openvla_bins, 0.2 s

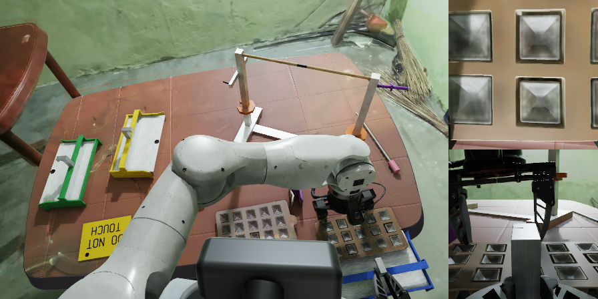R 360 292 730, -14 -79 60, 98 -20 -3, 14. L 314 176 842, 21 62 76, -97 22 9, 82. Camera 851, -14 -55 -82

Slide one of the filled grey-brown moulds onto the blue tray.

128 128 128 128 128 128 1 130 135 123 125 129 129 254
